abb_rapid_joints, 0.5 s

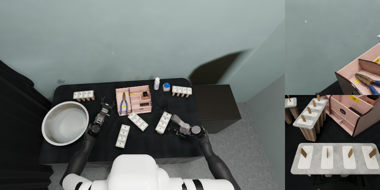R joints -4 57 -15 -95 32 8 44, 409 -199 80, 41 73 -55, 87 -49 -1, 62. L joints -12 34 27 -81 -15 -8 2, 594 230 146, 95 -31 -8, -31 -87 -38, 72. Camera 54 -21 1227, 47 -1 -88, -2 -100 0
T_ROB_R: MoveAbsJ [-4.0,56.9,-15.4,-95.1,32.3,8.3,43.6], vmax, fine, tool0;
T_ROB_R: g_MoveTo 61.8;
T_ROB_L: MoveAbsJ [-12.5,33.9,26.9,-81.3,-14.5,-8.0,1.7], vmax, fine, tool0;
T_ROB_L: g_MoveTo 72.4;

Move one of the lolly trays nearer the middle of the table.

T_ROB_R: MoveAbsJ [7.9,53.9,-23.6,-89.4,27.0,4.0,57.3], vmax, fine, tool0;
T_ROB_R: g_MoveTo 20.4;
